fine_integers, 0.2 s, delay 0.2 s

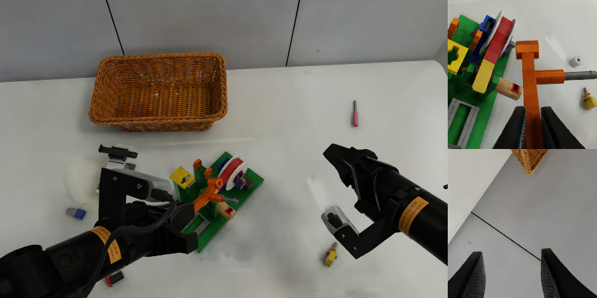R 245 -179 221, 82 37 -43, 14 60 79, 35. L 196 59 189, 52 -64 -57, -42 -77 48, 10. Camera -1 15 684, 52 -4 -85, -9 -100 0
24513,-17871,22116,6750,20379,9106,3545,19641,5858,18866,23082,-3134,8855,983

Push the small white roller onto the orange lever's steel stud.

21955,-17866,16158,8305,23444,6359,3601,21452,6256,14534,22298,-7112,11692,0
